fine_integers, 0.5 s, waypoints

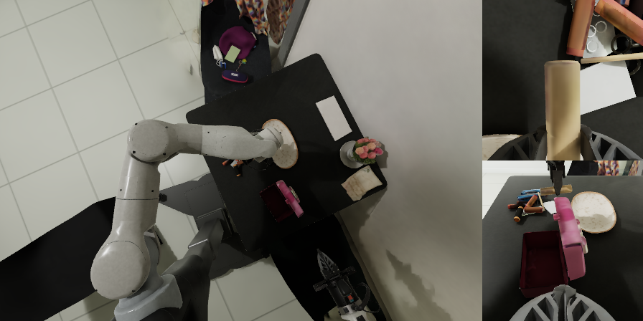R 455 -98 206, 0 87 -50, 100 0 0, 0. L 439 325 86, 4 1 -100, -20 98 0, 19. Camera 316 275 940, 4 6 -100, 91 -42 1
45452,-9764,20568,-15840,-15823,-9119,0,43903,32504,8556,-3062,30885,102,1894

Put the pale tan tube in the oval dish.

45443,-9761,20595,-15825,-15837,-9142,0,53700,33524,7857,-122,30566,345,0
